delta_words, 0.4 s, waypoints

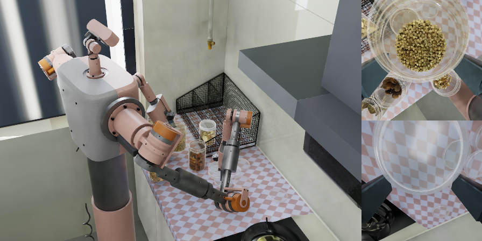R 188 1191 1353, 1 100 0, 28 0 96, 76. L -45 1126 1562, 46 88 -10, -22 0 -98, 77. Camera 1354, 0 56 83, 100 0 0

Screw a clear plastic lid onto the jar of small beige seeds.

R right 0 close 6 L right 54 down 88 near 79 cw 9 close 7
